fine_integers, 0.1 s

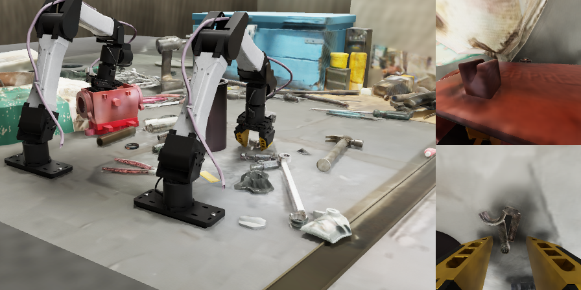R 446 -183 14, 16 8 -98, 4 -100 -7, 50. L 326 327 94, -20 15 -97, 91 -32 -25, 16. Camera -676 -740 438, 81 49 -32, 52 -85 1
44584,-18287,1444,-30580,-589,-2468,5011,32591,32693,9420,-23710,-16576,1173,1593

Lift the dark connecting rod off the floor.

45092,-17965,1341,-30573,-865,-2638,5126,32428,33043,8253,-23738,-16408,1673,0
